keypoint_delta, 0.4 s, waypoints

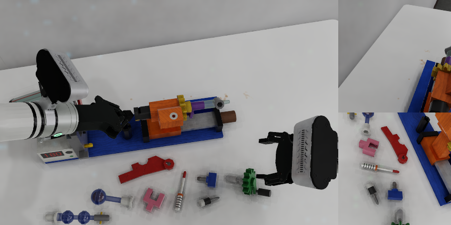R 185 684 251, -47 84 27, 12 -24 96, 61. L -83 675 338, 63 68 37, 54 -4 -84, 0. Camera 785, 0 89 46, 100 0 0

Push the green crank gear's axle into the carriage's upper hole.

R511501478521505459555543465 L500500500500500500500500500
